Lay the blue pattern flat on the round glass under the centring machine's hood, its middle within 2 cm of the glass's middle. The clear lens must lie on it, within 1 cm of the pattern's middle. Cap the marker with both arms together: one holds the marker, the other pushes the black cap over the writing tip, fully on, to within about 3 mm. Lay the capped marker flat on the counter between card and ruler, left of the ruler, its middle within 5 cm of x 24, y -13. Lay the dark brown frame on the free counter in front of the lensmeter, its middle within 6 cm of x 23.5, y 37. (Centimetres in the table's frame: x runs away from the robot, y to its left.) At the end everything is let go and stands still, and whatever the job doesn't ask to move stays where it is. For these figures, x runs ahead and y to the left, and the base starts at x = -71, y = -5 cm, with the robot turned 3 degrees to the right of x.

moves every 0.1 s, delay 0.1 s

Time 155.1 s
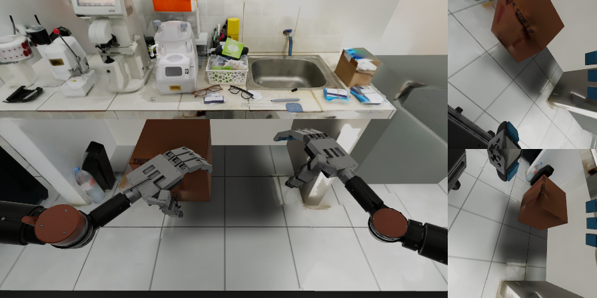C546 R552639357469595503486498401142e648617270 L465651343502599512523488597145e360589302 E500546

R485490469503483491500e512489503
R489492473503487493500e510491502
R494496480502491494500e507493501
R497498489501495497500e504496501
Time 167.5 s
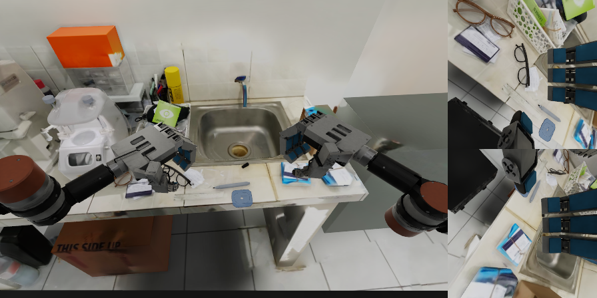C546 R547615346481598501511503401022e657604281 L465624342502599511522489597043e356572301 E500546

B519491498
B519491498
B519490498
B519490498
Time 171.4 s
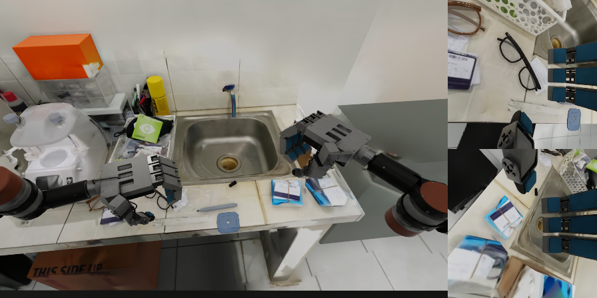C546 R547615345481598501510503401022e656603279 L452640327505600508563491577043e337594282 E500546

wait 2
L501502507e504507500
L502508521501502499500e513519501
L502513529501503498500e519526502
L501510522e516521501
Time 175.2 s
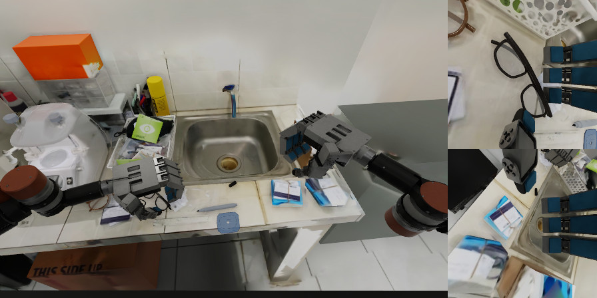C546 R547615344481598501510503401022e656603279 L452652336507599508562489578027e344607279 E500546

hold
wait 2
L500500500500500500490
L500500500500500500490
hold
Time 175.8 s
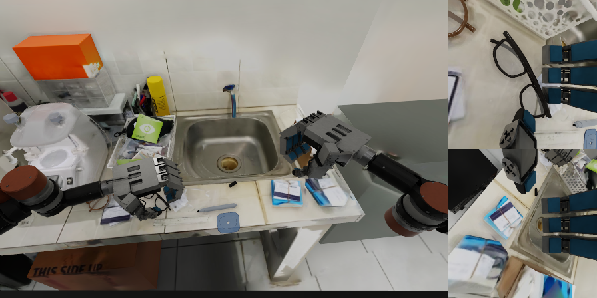C546 R547615344481598501510503401022e656603279 L452652336507599508562489578018e344607279 E500546

hold
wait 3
L500500500
L500499500
L501499495500498500500
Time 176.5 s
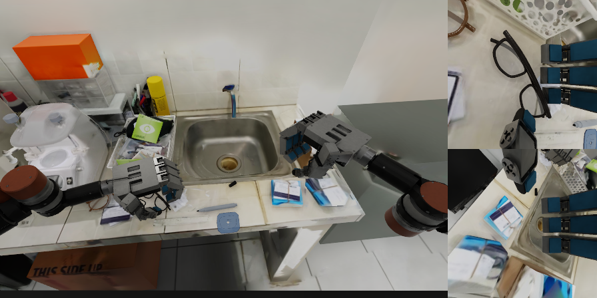C546 R547615344481598501510503401022e656603279 L452652336507599508562489578019e343607278 E500546

L501500492500496500500
L501500491500497500500
L501500492500497500500
L502500493
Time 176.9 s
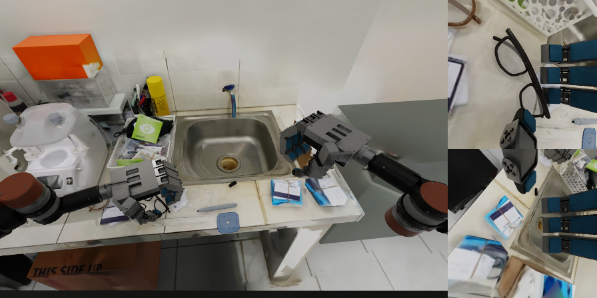C546 R547615344481598501510503401022e656603279 L453651333506599509558489581019e341606277 E500546

L502500493500498500500e496494501
L501500495500497500500e496494501
L501500495499498500500
L501500495500498500500
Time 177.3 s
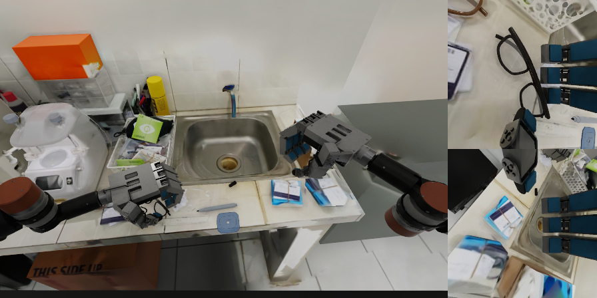C546 R547615344481598501510503401022e656603279 L453651331506599509555489583018e340605277 E500546

L501500495
L501500496499499500500
L501500497
L501500497500499500500
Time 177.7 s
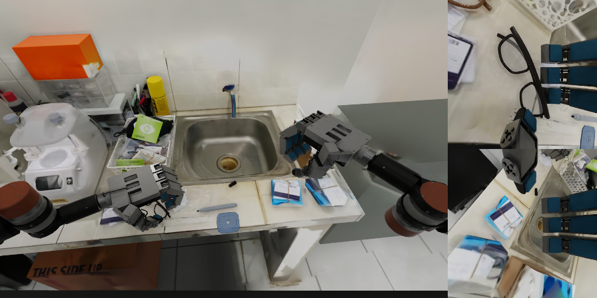C546 R547615344481598501510503401022e656603279 L454651329506599509553490584018e340605276 E500546

L500500497500498500500
L500500497
L501500497
L501500497500499500500
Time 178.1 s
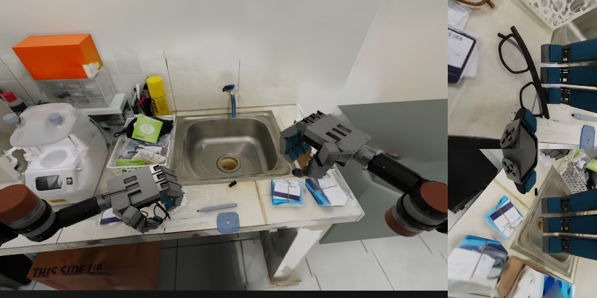C546 R547615344481598501510503401022e656603279 L454651328506599509552489585018e339605276 E500546

L500500497
L500500497500499500500
L501500498
L501500497500499500500
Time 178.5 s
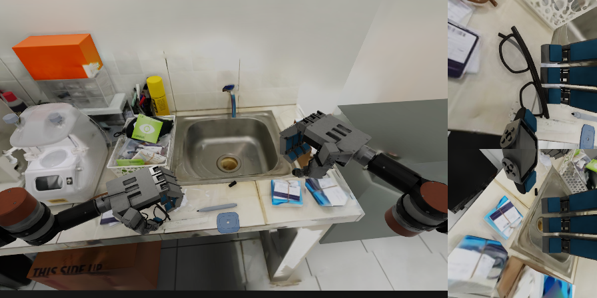C546 R547615344481598501510503401022e656603279 L454651327505599509550489586018e339605275 E500546

L500500497
L501500497500499500500
L501500498
hold
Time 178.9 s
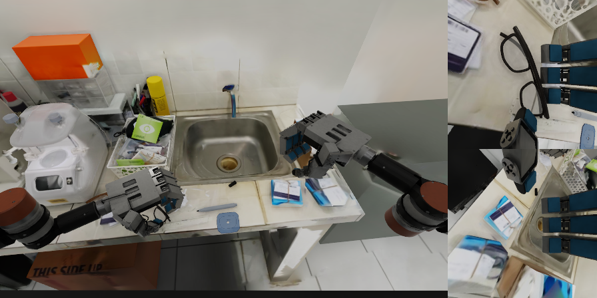C546 R547615344481598501510503401022e656603279 L455651326505599510549489587018e339605275 E500546

hold
hold
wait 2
L500497500500499500527
L500495500500499500527
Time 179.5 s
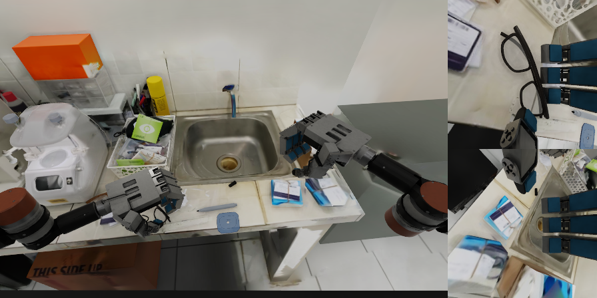C546 R547615344481598501510503401022e656603279 L455651326505599510548489587032e339605275 E500546

L500494500499500500511
L500493500
L500495500
hold
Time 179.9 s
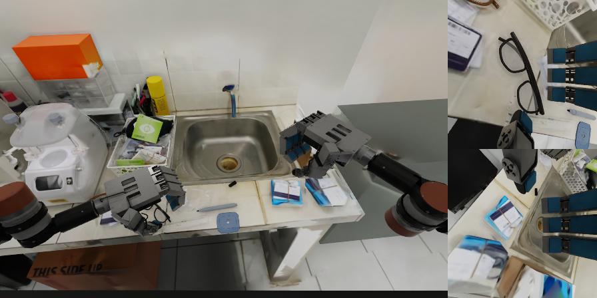C546 R547615344481598501510503401022e656603279 L455649326505599509548490587042e338603276 E500546

hold
hold
L498501502501501500500e499501499
L493502507501504499500e498497500
L487503513500506499500e496493503
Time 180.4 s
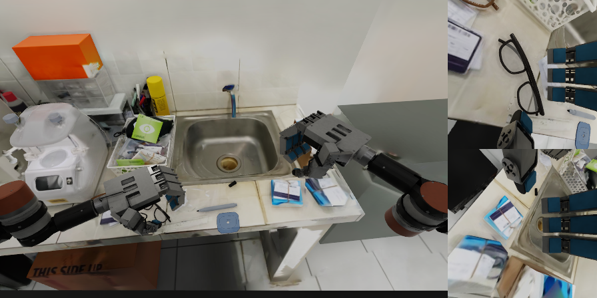C546 R547615345481598501510503401022e656603279 L453649327506599510551489585042e337602276 E500546

L481502515500508500500e496489504
L478501514500508501500e495489504
L479501512500506501500e496491503
L485500507500504500500e497494502
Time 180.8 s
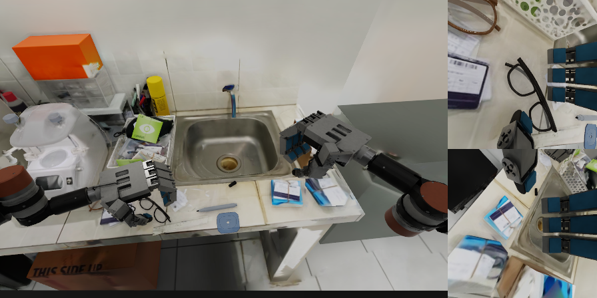C546 R547615344481598501510503401022e656603279 L445650332506599508561490579042e336599278 E500546

L494499503e499497501
hold
hold
hold
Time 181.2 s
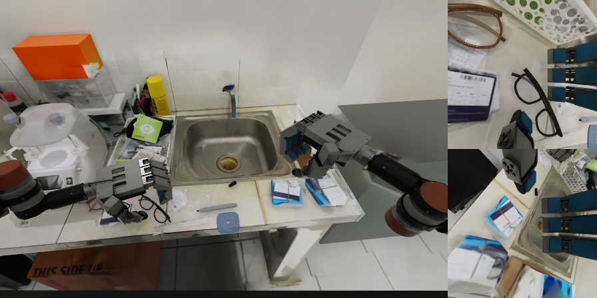C546 R547615344481598501510503401022e656603279 L443650333507599508562490578042e335598278 E500546

hold
L500501500
L501502500
hold
L500501500
L500502500
L500502500
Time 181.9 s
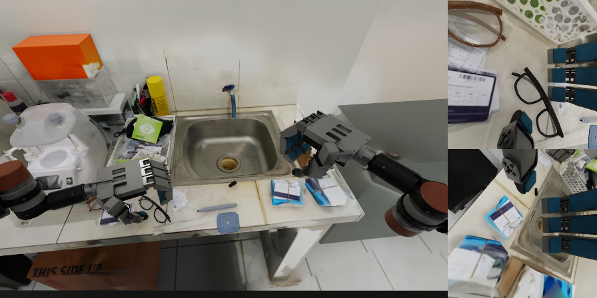C546 R547615344481598501510503401022e656603279 L443651333507599508561490578042e336598278 E500546

L500502500
L500500500
hold
hold
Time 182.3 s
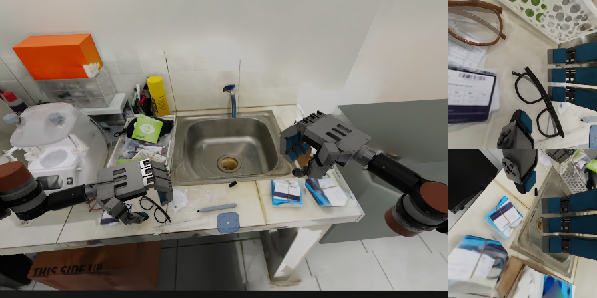C546 R547615344481598501510503401022e656603279 L444651333507599508562489578042e336598278 E500546

hold
hold
L500501499500500500487
L500502499500500500487
L499502499
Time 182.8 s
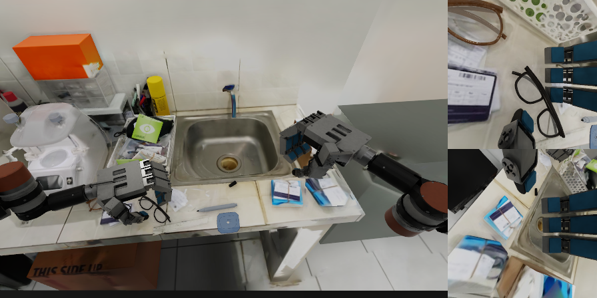C546 R547615344481598501510503401022e656603279 L443652333507599508561489578027e336599278 E500546

L499502499
L499502499
L499502499
hold
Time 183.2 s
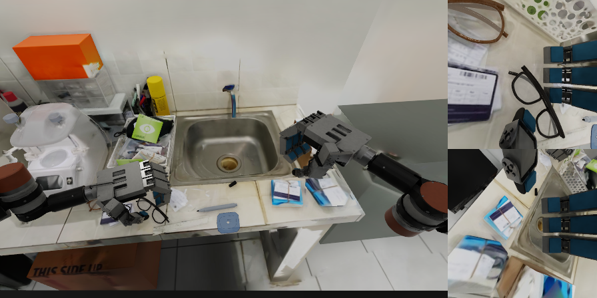C546 R547615345481598501510503401022e656603279 L443652332507599508562489578027e336599277 E500546

hold
hold
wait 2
L499501500500500500489
L499502500500500500489
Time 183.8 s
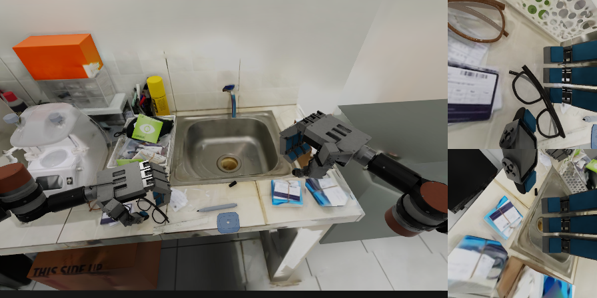C546 R547615344481598501510503401022e656603279 L443652332507599508562489578023e336599277 E500546

L500502500
L500500500
L500500500 B500500500
hold
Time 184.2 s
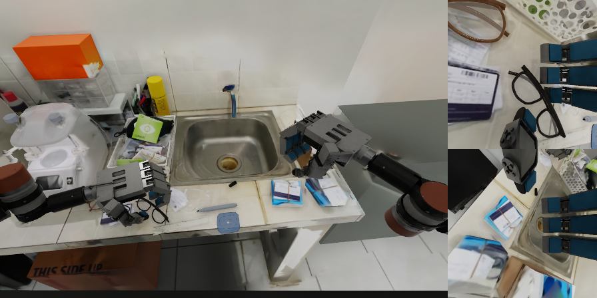C546 R547615344481598501510503401022e656603279 L443652332507599508562489578019e336599277 E500546

L499499500
L499498500
hold
hold
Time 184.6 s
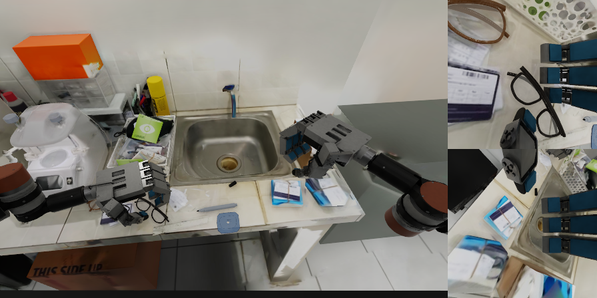C546 R547615344481598501510503401022e656603279 L443652332507599508562489578019e335598277 E500546

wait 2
L500490500
L500480500
L513478502
L527479503
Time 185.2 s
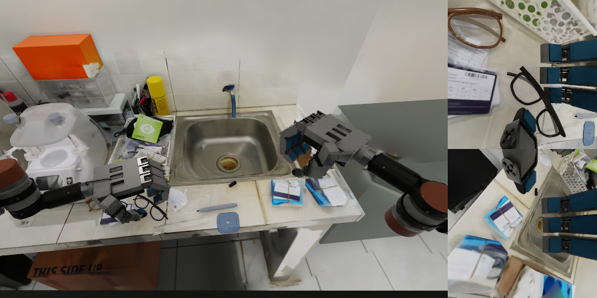C546 R547615345481598501510503401022e656603279 L445645332507599507561490579019e336594280 E500546

L532479502
L531479503
L518487502
L504496500
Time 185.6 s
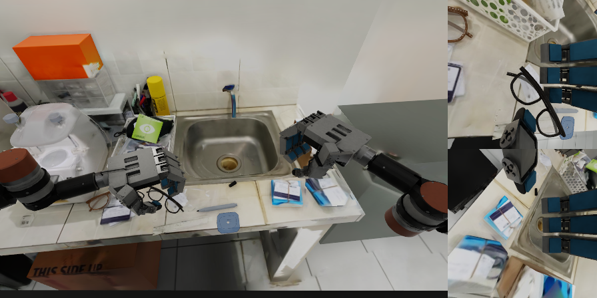C546 R547615344481598501510503400022e656603278 L457638333507599508562489578019e340590287 E500546

hold
hold
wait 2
L501502500e501499501
L501509499499498503500e503497504
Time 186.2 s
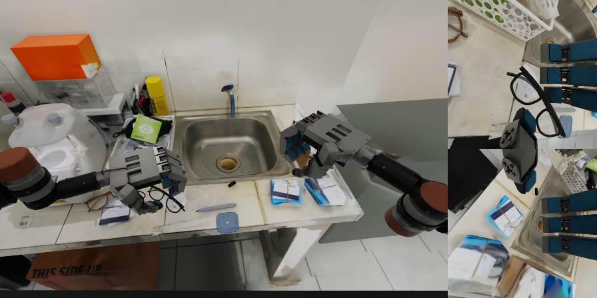C546 R547615344481598501510503401022e656603279 L457638333507599508561489578019e341589288 E500546

L501515498498497506500e505494507
L502515499500496507500e508491510
L504512501502495506500e509488512
L506504502504496504500e511485514
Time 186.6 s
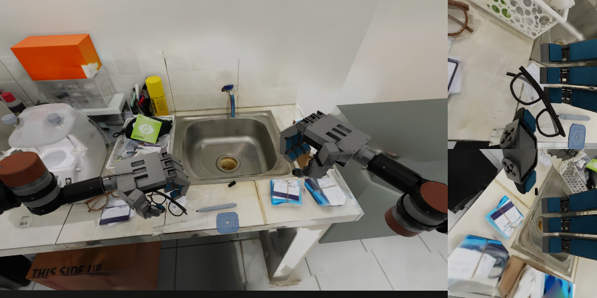C546 R547614344481598501510503401022e656604279 L458645334497600508555496583019e344585292 E500546

L508496502507497501500e512481514
L513483500510499497500e512479513
L514479495509501494500e511481511
L514477491508503494500e509484508
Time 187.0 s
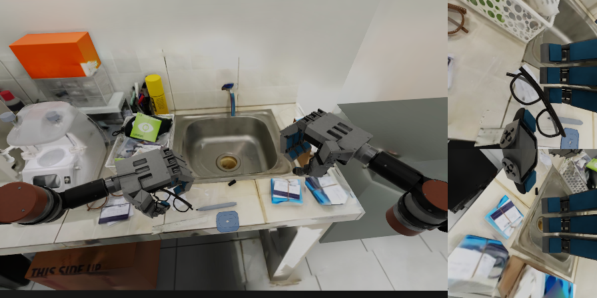C546 R547613344481598501510503401022e657602279 L462637333502598518553484583019e348577297 E500546

L512480490506504494500e507487506
L507488493503503496500e504492503
L502497498e502497500
hold
